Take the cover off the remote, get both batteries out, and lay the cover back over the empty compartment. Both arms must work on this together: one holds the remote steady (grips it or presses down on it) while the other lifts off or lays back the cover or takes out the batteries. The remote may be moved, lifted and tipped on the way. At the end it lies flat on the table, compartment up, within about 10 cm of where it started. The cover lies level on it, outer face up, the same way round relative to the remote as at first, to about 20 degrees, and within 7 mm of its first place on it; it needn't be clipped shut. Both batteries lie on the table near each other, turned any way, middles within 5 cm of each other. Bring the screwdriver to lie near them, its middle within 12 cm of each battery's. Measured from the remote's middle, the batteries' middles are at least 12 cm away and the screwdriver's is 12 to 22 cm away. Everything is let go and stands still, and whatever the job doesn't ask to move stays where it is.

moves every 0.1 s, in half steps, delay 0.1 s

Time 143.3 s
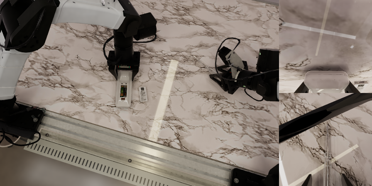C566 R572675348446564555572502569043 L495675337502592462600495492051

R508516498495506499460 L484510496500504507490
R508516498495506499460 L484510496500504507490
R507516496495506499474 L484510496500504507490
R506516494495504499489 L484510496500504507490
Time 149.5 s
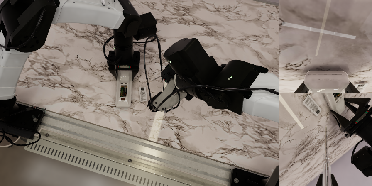C566 R521639325479578559426448542012 L495675337502592462600495492051

R454502473524472446490 L484510496500504507490
R453504474524472446490 L485510495500504507490
R448512486524472449490 L484510496500504507490
R443518498525474451490 L484510496500504507490
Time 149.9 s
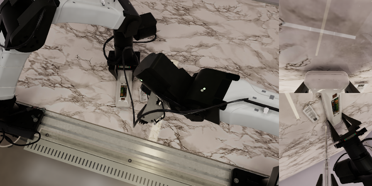C566 R510639320483575563411461523012 L495675337502592462600495492051

R466518506519484461490 L484510496500504507490
R470520513518488467490 L484510496500504507490
R474518515515490470490 L484510496500504507490
R469518518516490472490 L484510496500504507490
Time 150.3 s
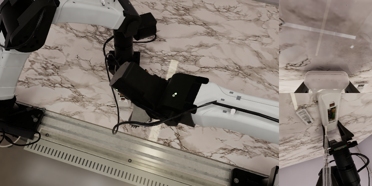C566 R502641322486573566405471512012 L495675337502592462600495492051

R470520513515492475490 L484510496500504507490
R480524505512494477490 L485510495500504507490
R486520504510496482490 L485510495500504507490
R488518503510498485490 L485510495500504507490
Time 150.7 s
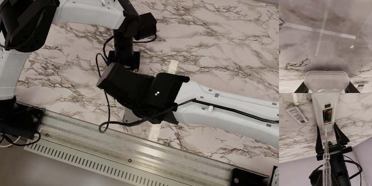C566 R497644323487573568403477506012 L495675337502592462600495492051

R491518501511498487490 L484510496500504507490
R491516501511500487490 L484510496500504507490
R492518498510500489490 L484510496500504507490
R492518498511502491490 L484510496500504507490
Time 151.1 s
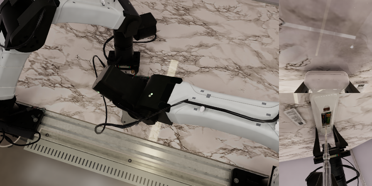C566 R495646323488572568402480505012 L495675337502592462600495492051

R495518499509502492490 L484510496500504507490
R497514499509502492490 L484510496500504507490
R503512501508502490490 L484510496500504507490
R503510501508502490490 L484510496500504507490
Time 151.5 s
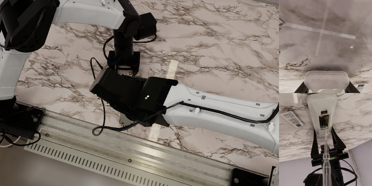C566 R494647323488572568402480504012 L495675337502592462600495492051

R503510501509504492490 L484510496500504507490
R503510501509504492490 L484510496500504507490
R503510501508502493490 L484510496500504507490
R504506500504502495490 L484510496500504507490
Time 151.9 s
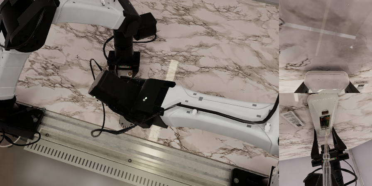C566 R494648322490571570402482504012 L495675337502592462600495492051

R506502503 L484510496500504507490
R505502501 L484510496500504507490
R504504500 L484510496500504507490
R503504498 L485510495500504507490
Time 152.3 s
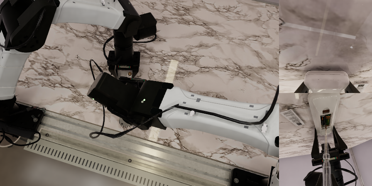C566 R494647323491569571402483504012 L495675337502592462600495492051

R503504498 L484510496500504507490
R503504498 L484510496500504507490
R503504498 L484510496500504507490
R503504498 L484510496500504507490
R503504498 L484510496500504507490
R502508496 L484510496500504507490
R500512493 L485510495500504507490
R501518490 L484510496500504507490
R502522487499502498490 L484510496500504507490
R500520488 L484510496500504507490
R497518490 L484510496500504507490
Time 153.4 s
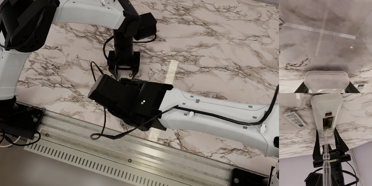C566 R495649322492570571401484504012 L495675337502592462600495492051

R499518494 L484510496500504507490
R501516495 L484510496500504507490
R501516495 L484510496500504507490
R501516495 L485510495500504507490
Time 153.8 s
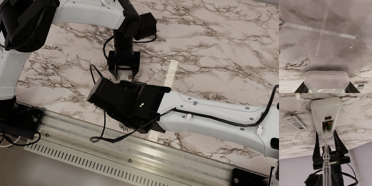C566 R494650321492569571401483504012 L495676337502592462600495492051

R501516495 L485510495500504507490
R502514496 L484510496500504507490
R504514495 L484510496500504507490
R504514495 L484510496500504507490
R504514495 L484510496500504507490
